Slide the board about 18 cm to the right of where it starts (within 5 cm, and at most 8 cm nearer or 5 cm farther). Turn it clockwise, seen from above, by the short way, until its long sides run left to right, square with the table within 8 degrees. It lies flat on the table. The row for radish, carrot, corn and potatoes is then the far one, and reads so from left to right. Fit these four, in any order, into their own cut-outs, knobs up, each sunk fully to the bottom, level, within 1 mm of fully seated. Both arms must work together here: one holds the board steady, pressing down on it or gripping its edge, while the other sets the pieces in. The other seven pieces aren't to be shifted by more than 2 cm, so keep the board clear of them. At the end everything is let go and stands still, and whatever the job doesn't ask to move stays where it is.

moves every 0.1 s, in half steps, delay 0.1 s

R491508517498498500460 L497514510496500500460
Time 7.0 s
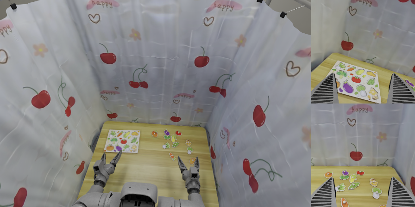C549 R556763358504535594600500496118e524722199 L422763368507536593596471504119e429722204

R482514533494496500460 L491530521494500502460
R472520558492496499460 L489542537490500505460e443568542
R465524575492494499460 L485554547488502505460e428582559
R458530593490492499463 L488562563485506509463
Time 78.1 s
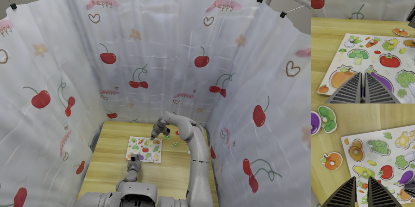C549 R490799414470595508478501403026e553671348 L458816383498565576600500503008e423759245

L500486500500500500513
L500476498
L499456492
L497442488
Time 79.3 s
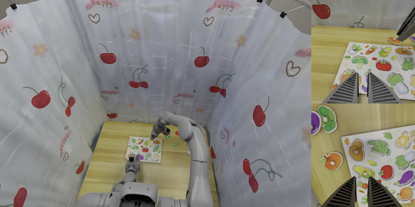C549 R490799414470595508478501403026e553671348 L458799376498565576600500503021e424757240

hold
hold
hold
hold
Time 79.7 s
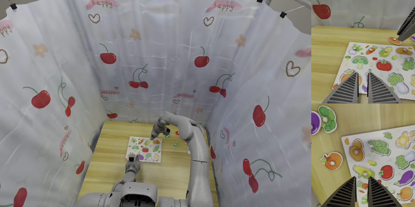C549 R490799414470595508478501403026e553671348 L458799376498565576600500503021e424757240

hold
hold
hold
hold
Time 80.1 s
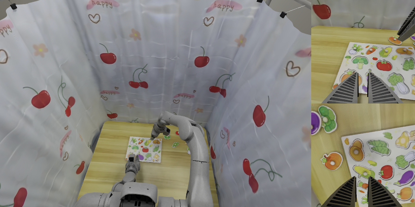C549 R490799414470595508478501403026e553671348 L458799376498565576600500503021e424757240

done
